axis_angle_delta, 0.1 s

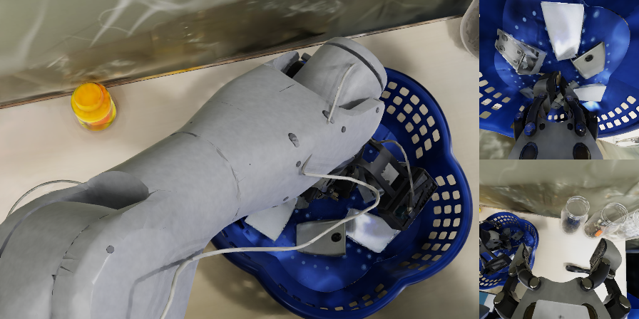R 457 -350 226, 79 20 -58, 26 -97 2, 121. L 405 -102 21, -11 -9 -99, -71 71 1, 4. Camera 185 35 918, 29 -4 -96, -13 -99 0

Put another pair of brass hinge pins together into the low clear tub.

left position: 0.3 0.8 5.4; rotation: -0.08 -0.03 1.00 8.0; gripper: 0.0
